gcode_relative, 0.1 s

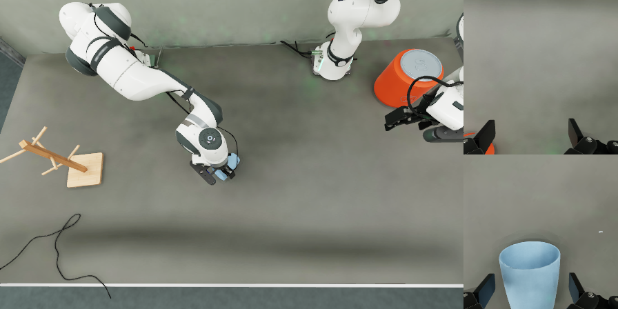R 540 -48 65, -2 0 -100, -71 -71 1, 89. L 542 489 440, -5 -2 -100, 0 -100 2, 89. Camera 820 42 1047, -33 -4 -94, 1 100 -5

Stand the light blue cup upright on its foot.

T1 G91 G1 X2.5 Y-1.6 Z0.2 A2.8 B3.0 C0.2 S89.4
